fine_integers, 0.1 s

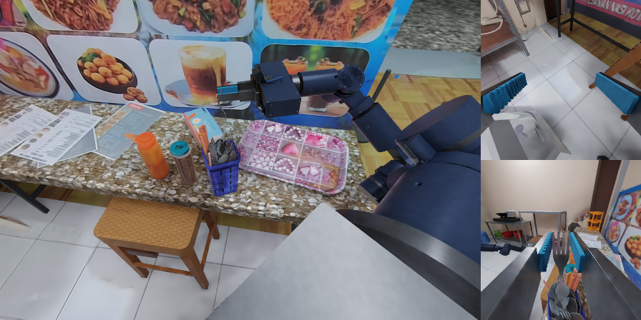R 500 -332 377, 57 82 -4, 82 -57 -1, 23. L 579 421 -158, 75 1 -66, -1 -100 -3, 91. Base. Head -42 50. Camera 133 -55 682, 48 -43 -76, -67 -74 -1
50030,-33180,37690,-16835,-8705,-16089,2346,57921,42117,-15810,-28480,362,-12811,9144,0,0,0,-7343,8729

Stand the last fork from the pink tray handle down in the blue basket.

50061,-33175,36855,-16842,-8709,-16089,0,57937,42096,-15791,-28477,376,-12823,9146,2,1,2,-7342,8727
